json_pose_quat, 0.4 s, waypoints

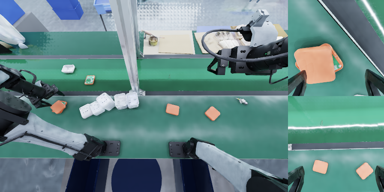R 274 -273 312, 50 1 -87, 1 -100 -1, 98. L 252 535 58, 4 -1 -100, 75 -66 3, 83. Camera 52 -1 554, 42 1 -91, 2 -100 -1
{"right": {"position": [0.274, -0.273, 0.312], "rotation": [0.006, -0.966, -0.001, -0.257], "gripper": 0.098}, "left": {"position": [0.252, 0.535, 0.058], "rotation": [0.011, 0.910, 0.413, 0.017], "gripper": 0.083}}

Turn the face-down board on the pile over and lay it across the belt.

{"left": {"position": [0.231, 0.545, 0.058], "rotation": [0.006, 0.893, 0.450, 0.000], "gripper": 0.084}}
